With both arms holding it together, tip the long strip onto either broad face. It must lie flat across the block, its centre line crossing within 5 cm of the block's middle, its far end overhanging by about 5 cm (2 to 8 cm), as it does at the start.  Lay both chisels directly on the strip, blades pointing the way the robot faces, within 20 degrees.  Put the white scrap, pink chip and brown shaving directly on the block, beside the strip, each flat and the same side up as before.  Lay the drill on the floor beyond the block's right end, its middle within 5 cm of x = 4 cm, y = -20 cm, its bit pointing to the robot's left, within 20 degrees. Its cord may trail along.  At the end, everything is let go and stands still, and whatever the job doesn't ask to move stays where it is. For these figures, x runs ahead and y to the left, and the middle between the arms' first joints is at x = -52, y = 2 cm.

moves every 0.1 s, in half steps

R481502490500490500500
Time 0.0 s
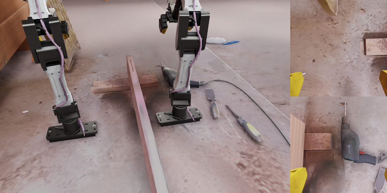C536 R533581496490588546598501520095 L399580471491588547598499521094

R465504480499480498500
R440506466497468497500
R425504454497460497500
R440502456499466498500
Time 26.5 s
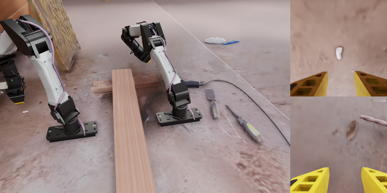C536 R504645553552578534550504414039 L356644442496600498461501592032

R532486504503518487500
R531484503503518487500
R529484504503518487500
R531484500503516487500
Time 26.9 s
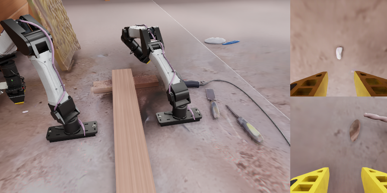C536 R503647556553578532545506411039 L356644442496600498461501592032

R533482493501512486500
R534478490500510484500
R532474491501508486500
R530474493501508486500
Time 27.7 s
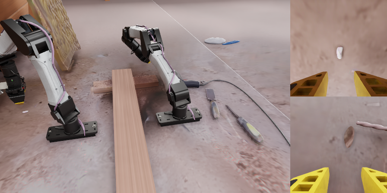C536 R507645555559575530541503409039 L356644441497600498461501592032

R510488499
R502494499
hold
hold
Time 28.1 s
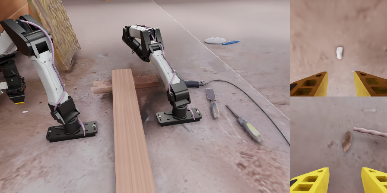C536 R508644555560574529541503409039 L356644441497600498461501592032

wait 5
R508510504 L499512498501502502500
R521520509498502501500 L500522497500504500500
R537532513 L499540496500506500500
R549530524501504502500 L502554493502508499500
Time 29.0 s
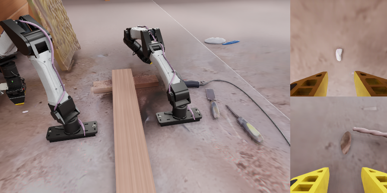C536 R511648555561574527539502408039 L356646441497600497463501593032

R542528519 L502546493502508499500
R533514524 L499540496503506503500
R522518520 L494534500504504505500
R516516516 L497530500
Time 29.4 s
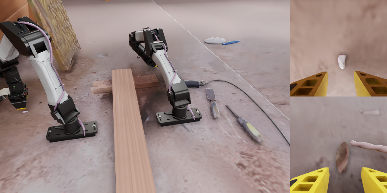C536 R517654557562574525537501407039 L356652441497600497465502594032

R511508517 L499530498
R514504520 L499526498
R516506516 L500526497
R514504514 L500524497
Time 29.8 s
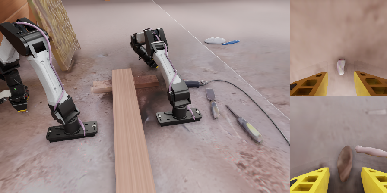C536 R519656558562574527538502407039 L356654441497600498466501594032

R512506511 L502526496
R508508509 L502526496
R508514506 L502528496
R507516505 L502524496
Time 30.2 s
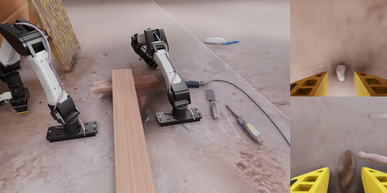C536 R520657559563572528539502408039 L356657441497600498466501594032

R505516503497500505500 L502518496
R504516502496500508500 L502512496
R503516500496500508500 L503510495
R501516502498500507500 L503510495
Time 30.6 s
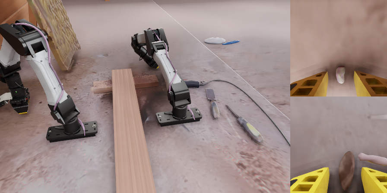C536 R520657559563572528539502408039 L356658441496600498466501594032

R501516502498500507500 L505510496
R501516502496500508500 L506510495
R503516500496500508500 L506510495
R501514502498500507500 L506510495
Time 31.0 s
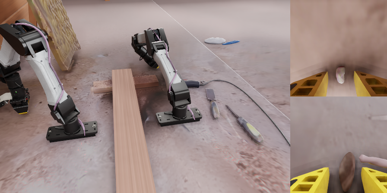C536 R521657560563572528539502408039 L356658441497600498466500594032

R500514500497500505500 L506510495
R497514497497500505500 L506510495
R496514495497500505500 L506510495
R496514495497500505500 L506510495
R496514495497500505481 L506510495499500498481
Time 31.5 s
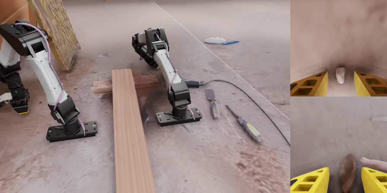C536 R521657560563573528539502408035 L356658441496600499466500594028

R496514495497500505481 L506510495499500498481
R495514497497500505489 L508510494499500498489
R492514496 L508508494
R492514496 L508508494
R492514496 L508508494
R492514496497500505493 L508508494499500498494
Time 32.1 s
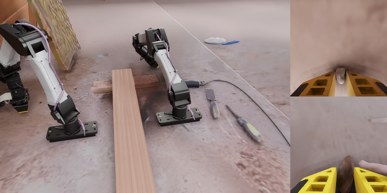C536 R522657560563573528539502408020 L356658441496600499466500594012

R492514496497500505493 L508508494499500498494
R490514498498500504495 L508508494
R490514498 L508508494
R490514498 L508508494
R490514498 L508508494
R487504497500500506506 L506500495
R486496496 L508490494
R477482491 L507476496
R466468487 L506462498
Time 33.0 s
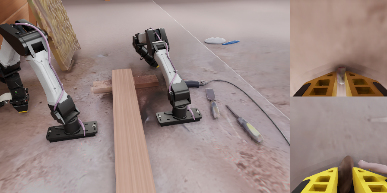C536 R522657560562574527538502408018 L356658441497600498466501594009

R452452477 L509444498
R445436468 L507426505
R441418458 L509414511
R446402451 L516414513
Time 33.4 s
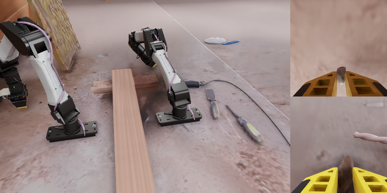C536 R514654555559577525538501408018 L356650441496600498466500594009

R469410463503500495500 L518436509
R489414481506502495500 L515458503
R499422496510502497500 L510476499
R502432499512500495500 L506480500
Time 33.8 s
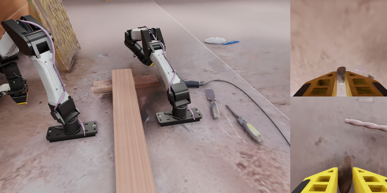C536 R510651552559577524538499408018 L358646441498600498467501594009

R502438499509500495500 L503480503
R502440499509500495500 L501480504
R501444502509500495500 L500480506
R504458505509500495500 L497482505
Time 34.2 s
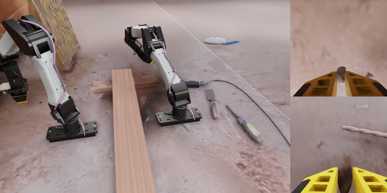C536 R511645552559576525538501407018 L359644441497600498466501594009

R504474505506500495500 L497490503
R501492502
hold
R498506501
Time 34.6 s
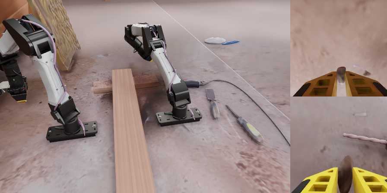C536 R511642552561575527537503407018 L358643442496600499466500594009

R497508500
R497508500
R497510500
R497510500
R500510500
R500508500
R500510500
R500508500
R500508500
R500508500
R500508500
R500508500
R500508500
R498508491499490498500 L516502510500508500500
R495506481499480498500 L532500520500516500500
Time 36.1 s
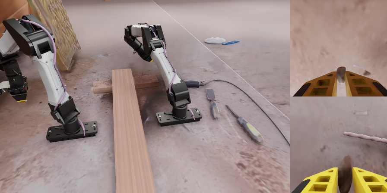C536 R512646551562574526539500408017 L359643443496600498467500594009

R491498468500466500500 L558500532500528500500
R479462475511454507500 L572496536500534500500
R474438501519462510500 L556496526500526500500
R468438509522458513500 L554496527500526500500
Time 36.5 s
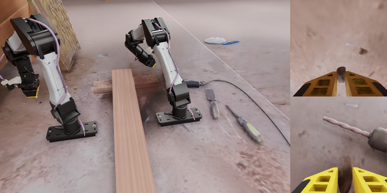C536 R512647542558574533554496416017 L369642449496600499483500599009

R469456503516454513500 L564500527499530498500
R478476490506462508500 L555500519499524498500
R473472489508458509500 L562498524500528500500
R467466491510454512500 L563496525500530500500
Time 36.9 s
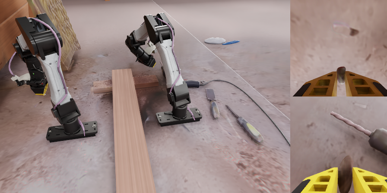C536 R511646538551575543568496427017 L377642455495600500497500600009

R473468489509460511500 L555500516499524498500
R470464489509458511500 L562500524500528497500
R464464491512452511500 L566500523497528497500
R471472488509460511500 L555500516497524497500
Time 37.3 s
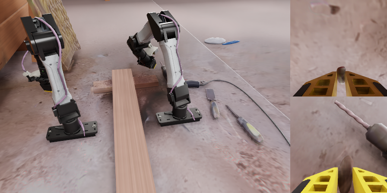C536 R510646532541576551581496441017 L387642460495600501514500599009

R469468484509456511500 L562500521497526497500
R464466488510452512500 L565498521497528497500
R468470487509460511500 L554498515499522498500
R466468484509456511500 L561498522499526498500
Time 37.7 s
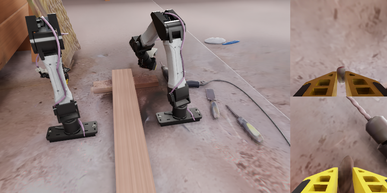C536 R509645528531576557590496456017 L396642465495600501530500595009

R462466485510450512500 L560496525499526498500
R469472484509458511500 L551496520499520498500
R465468483509454511500 L556494526499524498500
R462466482510450512500 L558496532499526498500
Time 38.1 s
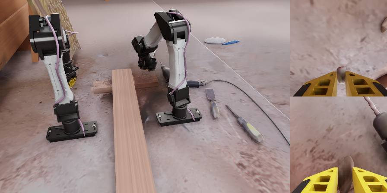C536 R507645523519577561596497474017 L405641470495600502543500590009

R467472483509458511500 L546498527497520497500
R468468480509454511500 L554502530497524497500
R466468481509450511500 L558502532496526498500
R470472483509458511500 L550500526496522498500
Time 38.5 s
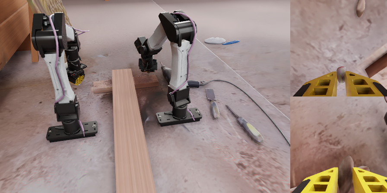C536 R505644517506578562600498493017 L414640475495600503556500583009

R469470479509454511500 L557500531497526497500
R471470478510452512500 L560500531496528498500
R476472481509458511500 L547502525496524498500
R472470479510454512500 L558502529496528498500
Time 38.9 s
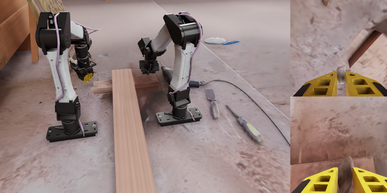C536 R503644512494579561599499512017 L424640481496600504567500574009

R468470477510450512500 L561502529496530498500
R473474481509458511500 L547502525496524498500
R473478481509454511500 L545514522496526498500
R472482482509450511500 L538524518494524500500
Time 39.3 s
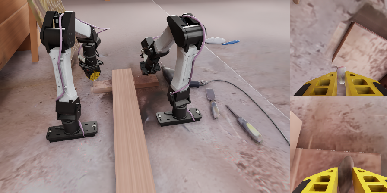C536 R502644508482579558596500529017 L431640485496600504576500565009

R477484482509458511500 L529524512496518498500
R474492485512466511500 L523528512497514497500
R474496491513474513500 L515530511500506497500
R475502492512480511500 L511534509
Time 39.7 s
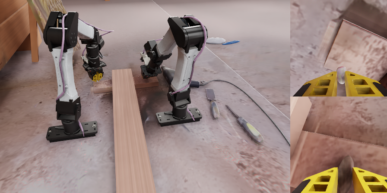C536 R501647504475580554591501541017 L434643487496600504580501560009

R477498501512486511500 L508538506
R478496508513490513500 L506536500
R482498510512492511500 L505534496
R482502507511492509500 L505532496
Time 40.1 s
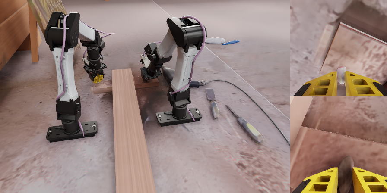C536 R501649503473579556591501542017 L435646488496600505580500560009

R482502507509492511500 L503532495
R484506506508492509500 L505532496
R486506502505492509500 L503530495
R486506499504492507500 L503524495
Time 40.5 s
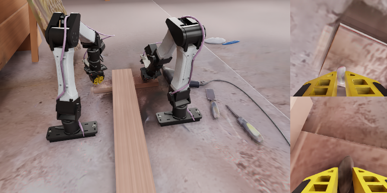C536 R500649505472576558590501543017 L435648488496600505580500560009

R489508496502492506500 L505520493
R489508493500492506500 L504518492
R489508493500492506500 L504518492
R489508493500492506500 L504518492
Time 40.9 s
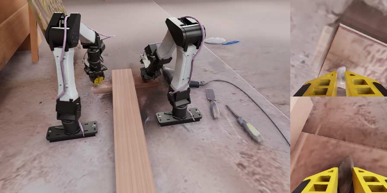C536 R500649505472576559590501543017 L435649488496600505580500560009

R489508493500492506500 L504516492
R491508492500492506500 L503510495
R491508492500492506500 L503504497
R491508492500492506500
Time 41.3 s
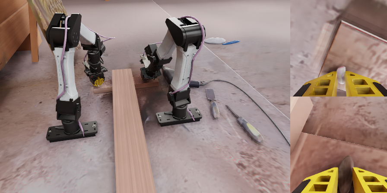C536 R500649505472576559590501543017 L435650487497600503580501560009

R491508492500492506500
R489508491498492504500
R489508491498492504500
R491508492498492504500
R491508492498492504515 L500500500500500500511
